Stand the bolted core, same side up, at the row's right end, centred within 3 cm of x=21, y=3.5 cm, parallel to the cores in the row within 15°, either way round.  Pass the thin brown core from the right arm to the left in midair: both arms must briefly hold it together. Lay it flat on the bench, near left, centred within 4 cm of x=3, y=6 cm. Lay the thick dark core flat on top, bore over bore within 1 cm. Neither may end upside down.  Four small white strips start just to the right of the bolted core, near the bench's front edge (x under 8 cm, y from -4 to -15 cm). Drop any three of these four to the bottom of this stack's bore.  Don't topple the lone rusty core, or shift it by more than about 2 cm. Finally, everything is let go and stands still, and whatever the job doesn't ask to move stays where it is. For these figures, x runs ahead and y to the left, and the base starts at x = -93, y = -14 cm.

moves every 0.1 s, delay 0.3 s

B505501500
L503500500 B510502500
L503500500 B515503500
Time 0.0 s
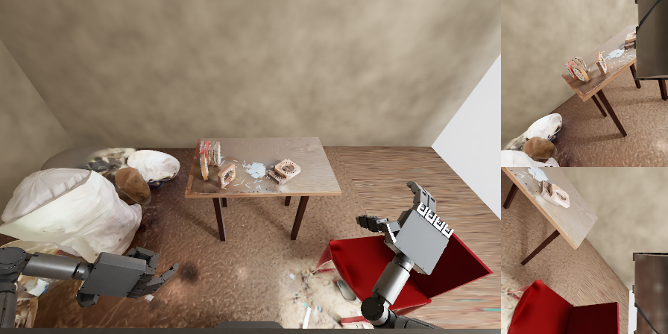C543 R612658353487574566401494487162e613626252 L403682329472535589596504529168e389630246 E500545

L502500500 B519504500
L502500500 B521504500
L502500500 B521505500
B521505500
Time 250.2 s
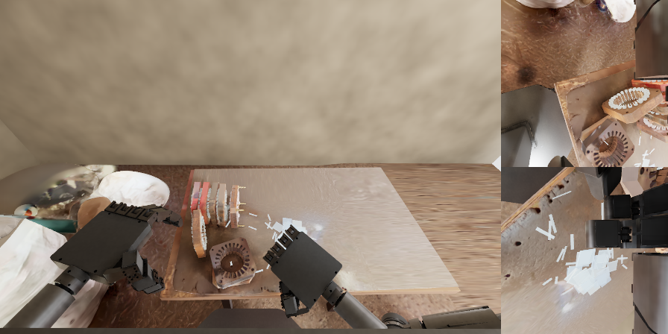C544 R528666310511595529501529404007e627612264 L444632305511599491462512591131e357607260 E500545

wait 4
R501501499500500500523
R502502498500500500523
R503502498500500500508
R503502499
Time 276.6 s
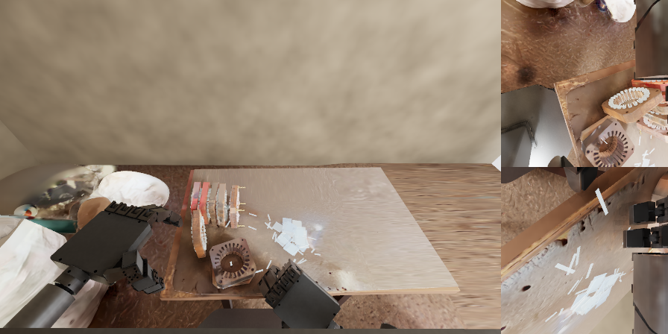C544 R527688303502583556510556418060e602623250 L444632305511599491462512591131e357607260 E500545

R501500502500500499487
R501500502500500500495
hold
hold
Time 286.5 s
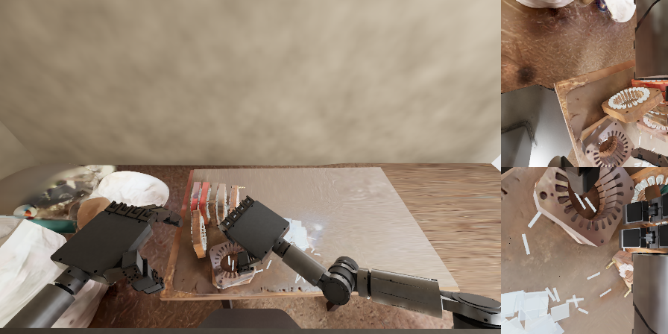C544 R496662327496600507507507401052e603613270 L444632305511599491462512591131e357607260 E500545

R494489500501502503500e497499501
R492485500501504504500e496499501
R493484500501506504500e494499501
R495486500501507504500e493499501
R498491501500508502500e492498502
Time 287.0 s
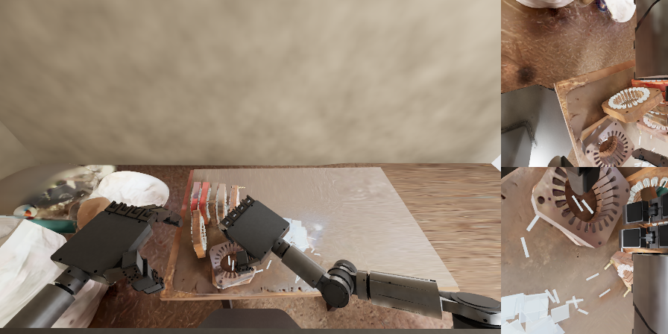C544 R495660326494600507504508400052e602613270 L444632305511599491462512591131e357607260 E500545

R503496500498510500500e492498502
R509503499497511498500e491498501
R515512497496512495500e491499501
R520519494495512491500e490498501
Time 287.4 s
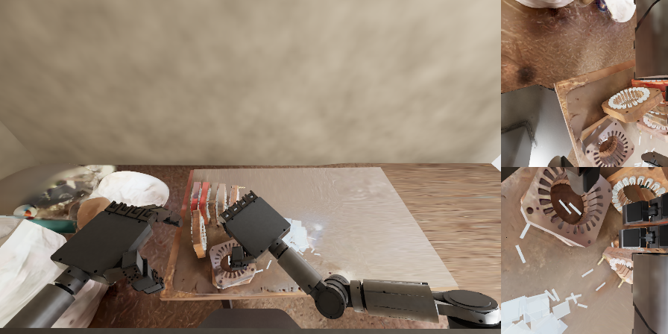C544 R494655327491599509491508401052e599612271 L444632305511599491462512591131e357607260 E500545

R525525490494512488500e491498501
R530528487493511486500e491499500
R532529485493510485500e493499500
R533528483494508485500e493499500
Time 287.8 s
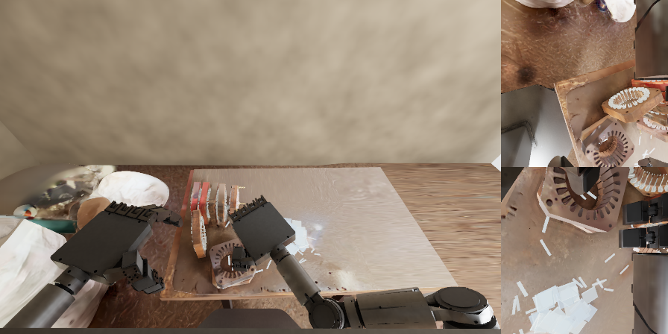C544 R502661326502600504473504404052e596612271 L444632305511599491462512591131e357607260 E500545

R532525483494506485500e495499501
R528520484495505487500e495499500
R522513488496504490500e496499500
R513508492498502494500e498500500
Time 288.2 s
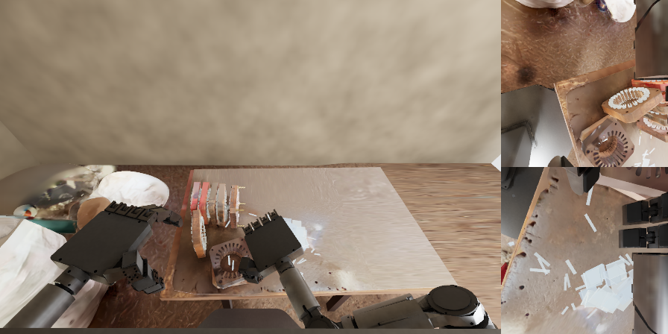C544 R516672320523597492460502408052e593611271 L444632305511599491462512591131e357607260 E500545

R504503497e499500500
hold
hold
hold
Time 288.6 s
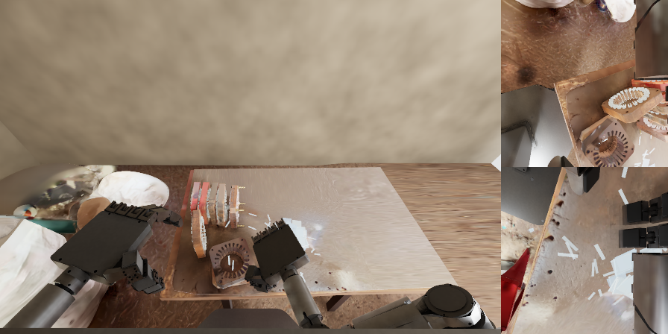C544 R524678316534593486456503410052e591611271 L444632305511599491462512591131e357607260 E500545

hold
R499501500
R498503501
R497503502
R498503502500501499500
R498502502
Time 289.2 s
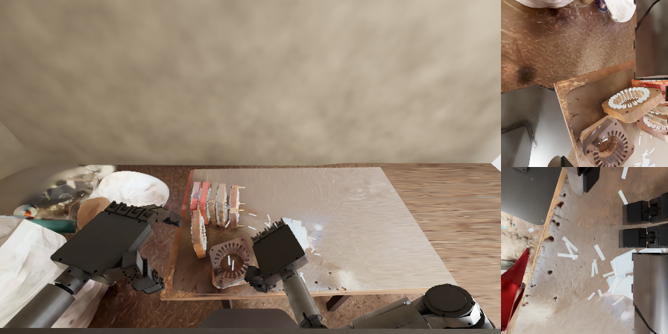C544 R523678316534593486456503410052e591611271 L444632305511599491462512591131e357607260 E500545

R498502501
R498502501
R498502501
hold
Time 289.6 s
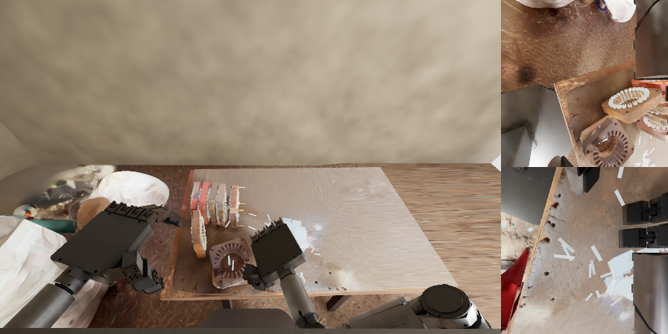C544 R522678317535593486455504411052e589611271 L444632305511599491462512591131e357607260 E500545

R500502501
R500503501
R500503501
R500502501
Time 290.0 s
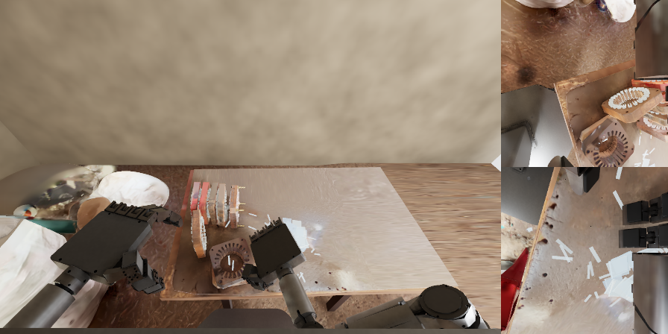C544 R522679317535593487455504411052e588610271 L444632305511599491462512591131e357607260 E500545

R500502501
R499502501
R499503501
R500503501
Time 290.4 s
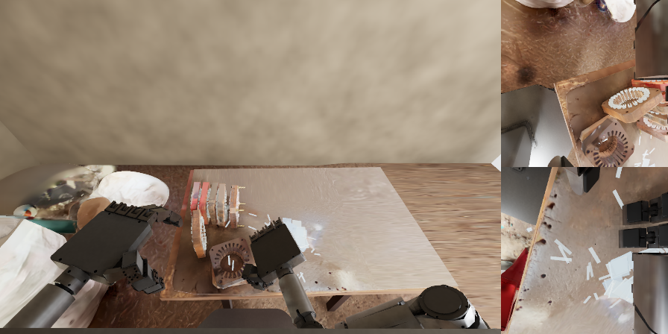C544 R522680318535593487455504411052e588610271 L444632305511599491462512591131e357607260 E500545

hold
hold
hold
hold
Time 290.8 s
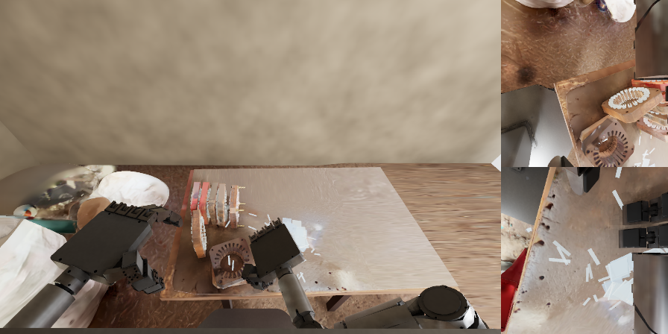C544 R522681318535593487455504411052e588611271 L444632305511599491462512591131e357607260 E500545

hold
R499501500
R500502499499501500500
R500502499
R500503499
R500503500500501500500
R500502500
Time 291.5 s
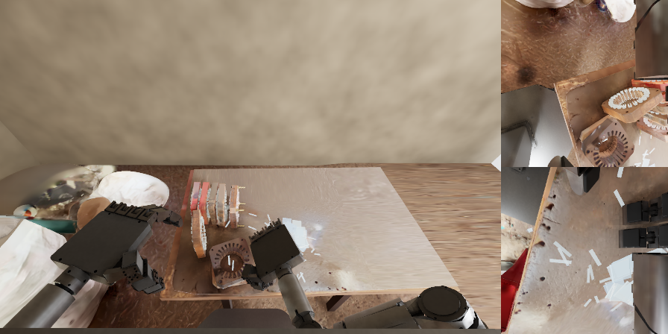C544 R522681318535592486455503411052e587611270 L444632305511599491462512591131e357607260 E500545

R499502500
R499502501
R500502501
hold
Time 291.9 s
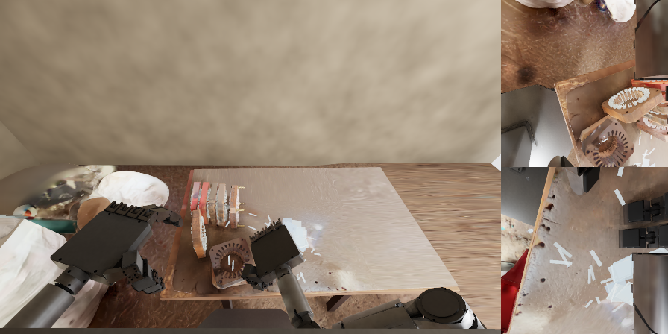C544 R522682318535592485454504411051e587611270 L444632305511599491462512591131e357607260 E500545

hold
hold
hold
R502500495
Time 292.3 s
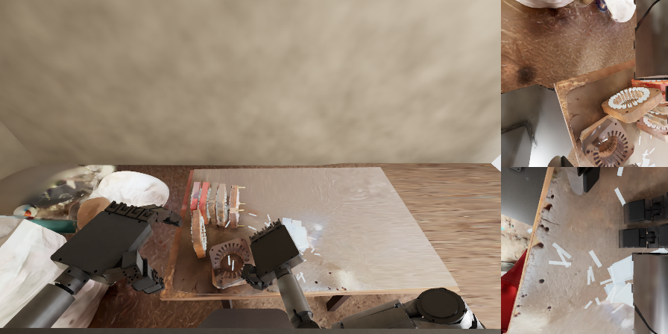C544 R522682318535592485454503411051e587611270 L444632305511599491462512591131e357607260 E500545

R505500489
R504501492
R505501492
R506500490
R504501492
R506501494500493500500
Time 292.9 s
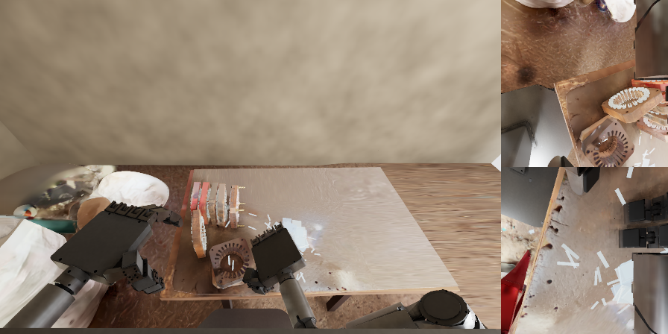C544 R523682315534593485454503411051e588612269 L444632305511599491462512591131e357607260 E500545

R509500494500486500500
R512501495500484500500
R512501496500484500500
R508501498500490499500
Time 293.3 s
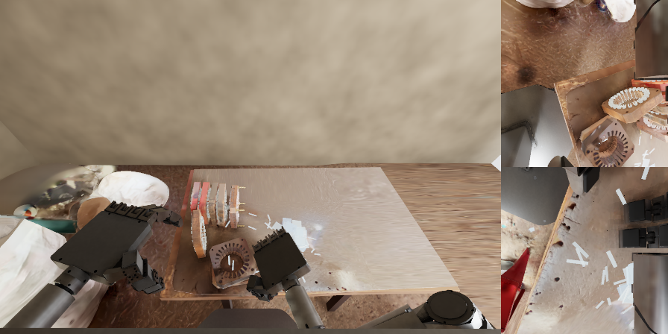C544 R525682311535593488460503408051e593612270 L444632305511599491462512591131e357607260 E500545

R508501499500491499500
R507500497500488500500
R507501498500491500500
R507501498500491500500
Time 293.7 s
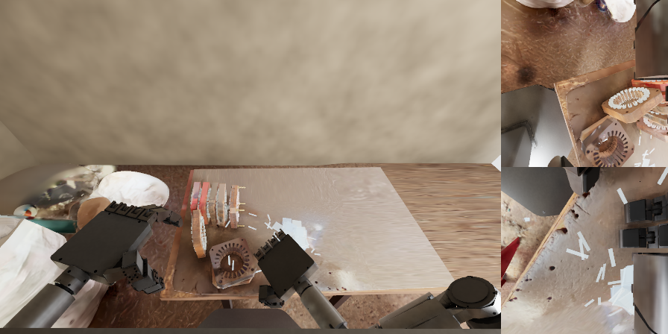C544 R528683309537593495479503402051e605610275 L444632305511599491462512591131e357607260 E500545

R507500498500489500500
R507500499500490499500
R507501499500490499500
R506501499501490500500
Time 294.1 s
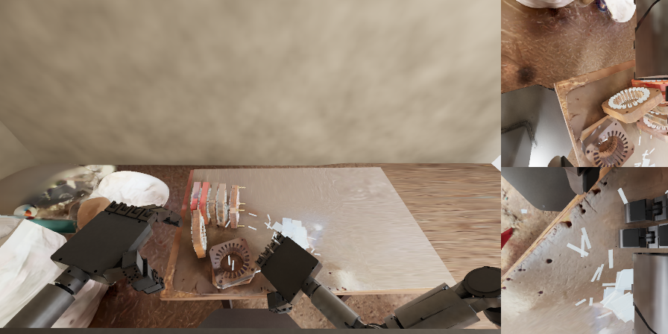C544 R530683307537593501495503400051e613607278 L444632305511599491462512591131e357607260 E500545

R506501500501492500500
R505501499500493499500
R505500499500493499500
R504500499500494500500
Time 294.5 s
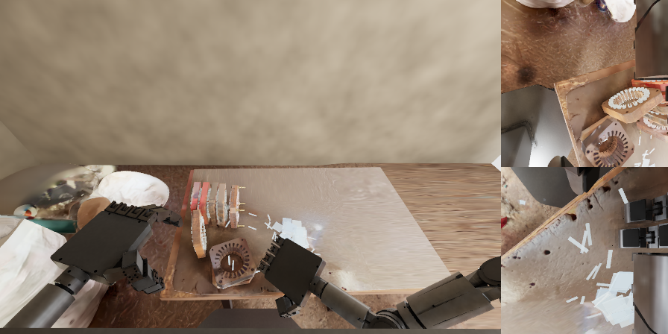C544 R533683307537593507510503401051e619602281 L444632305511599491462512591131e357607260 E500545

R504501500500494500500e511498497
R504501500500494500500e511499496
R504500500500495500500
R503500500500496499500
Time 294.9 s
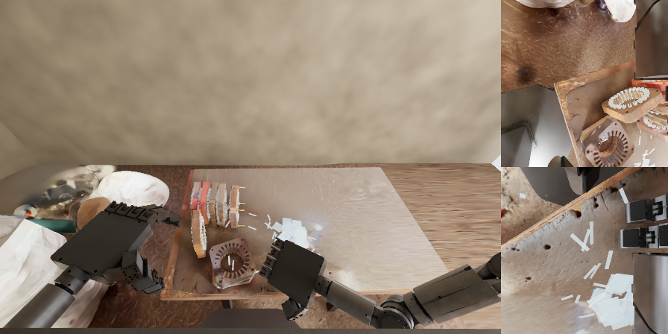C544 R534683306536593510520503402051e623599282 L444632305511599491462512591131e357607260 E500545

R502501500500497499500
R502501499500497500500
R502501499e507503494
R502500499501498500500e508504493
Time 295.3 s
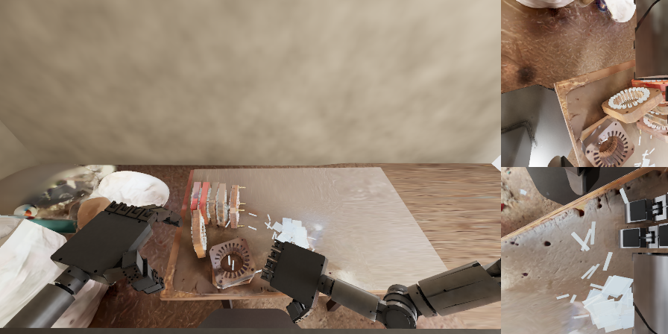C544 R535683305535593512527502404051e626598281 L444632305511599491462512591131e357607260 E500545

R502500498500497500500
R503501499
R503501500500498500500
R502501499500497500500
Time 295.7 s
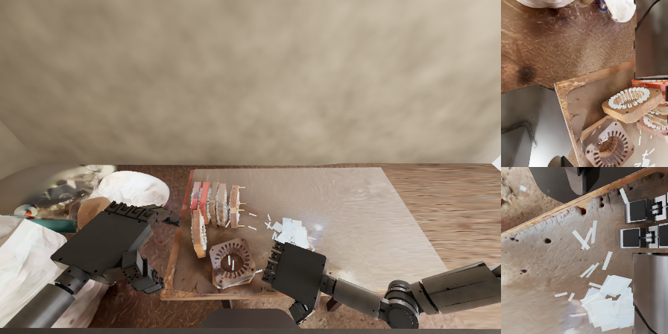C544 R536683304535593514531503405051e628598281 L444632305511599491462512591131e357607261 E500545

R502501499e505503495
Re505505494
hold
hold
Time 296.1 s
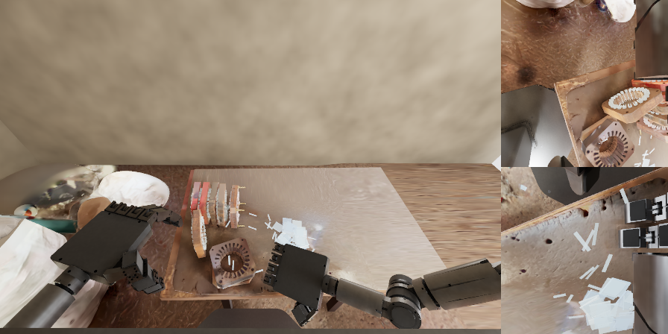C544 R536683304534593515535503406051e629597281 L444632305511599491462512591131e357607260 E500545

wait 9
R500495500
R500491500
R500484500
R500478500
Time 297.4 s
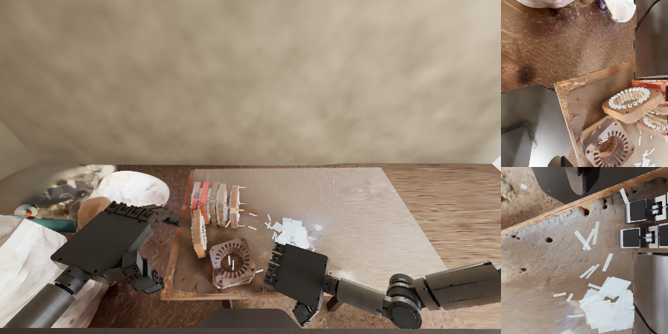C544 R537682304534593516535503406051e630597280 L444632305511599491462512591131e357607260 E500545

R500483500e510500493
R500491500e507504492
R500497500
hold
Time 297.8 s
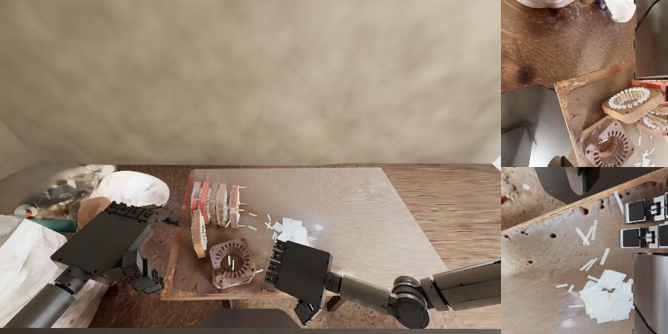C544 R537676304534593516535503406051e633596279 L444632305511599491462512591131e357607260 E500545

hold
hold
R498499499e498500501
R493497498499502502500e495501503
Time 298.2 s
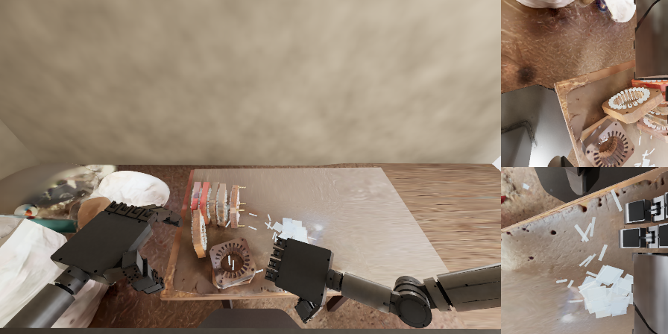C544 R537674304535593516535503406051e634597278 L444632305511599491462512591131e357607261 E500545

R488496495499505504500e490502505
R486496493499507505500e484502508
R487498491498508504500e481502509
R492501493498509503500e479502509
R499504494499510501500e478501509
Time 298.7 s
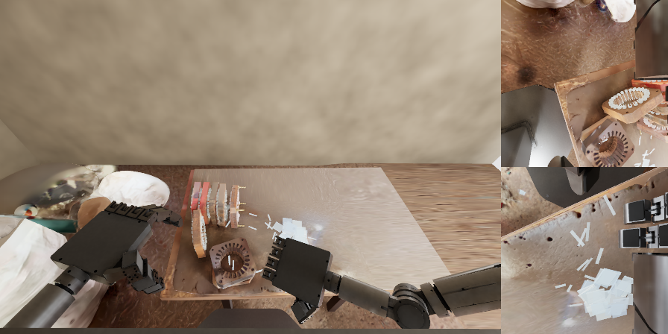C544 R534674303532594513529503404051e631597279 L444632305511599491462512591131e357607261 E500545

R505506495500510498500e478501509
R510508496500510496500e479501507
R513508497501509495500e482501505
R512506498501506495500e486500504
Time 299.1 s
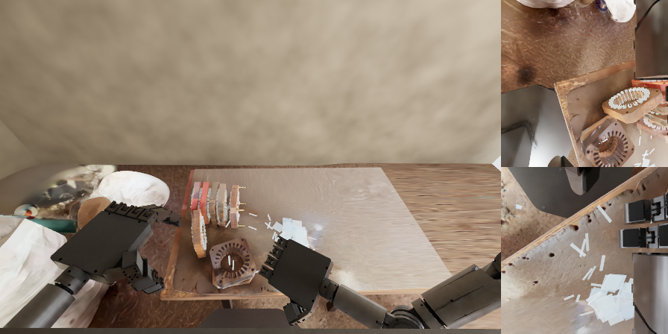C544 R532674301530595506514502401051e623598283 L444632305511599491462512591131e357607260 E500545

R507504498500503497500e492499503
R502501500e497500501
R500500500
hold
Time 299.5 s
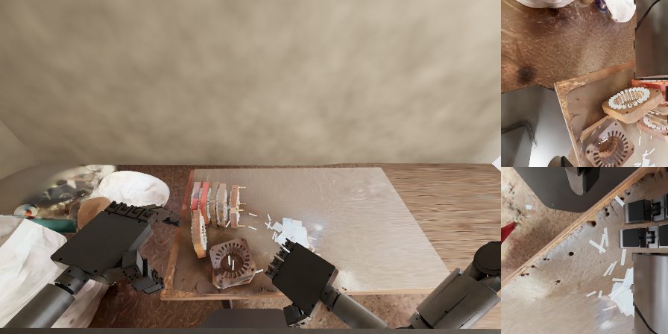C544 R537677300537593503503502400051e617598285 L444632305511599491462512591131e357607260 E500545

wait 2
R499501500
R499503500
R499503500501501500500
R498503500e505510491
R498503500e507510490
R500503500
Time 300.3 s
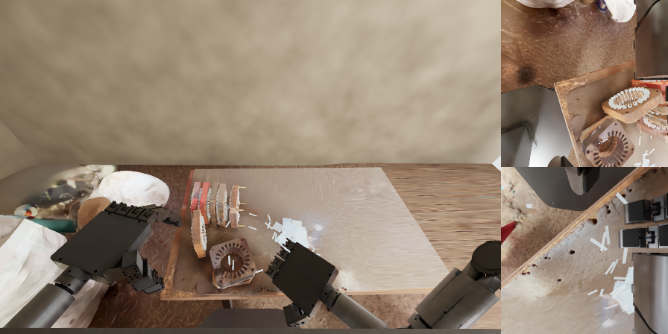C544 R537677300538593504502503400051e616598285 L444632305511599491462512591131e357607260 E500545

R500502500
R499502500
R499502501
R499502501e504505494
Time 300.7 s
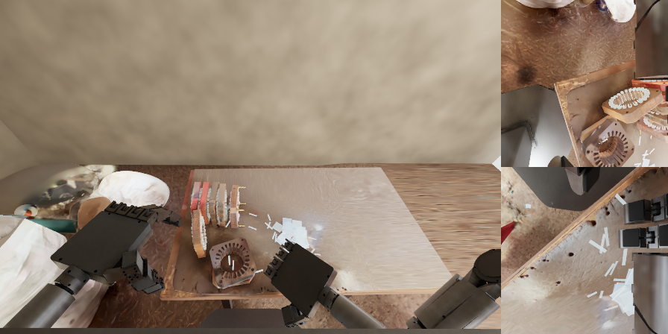C544 R537678300538593504502504400051e617601283 L444632305511599491462512591131e357607260 E500545

R499502501e505506493
R500503500
R500503500
R499503501
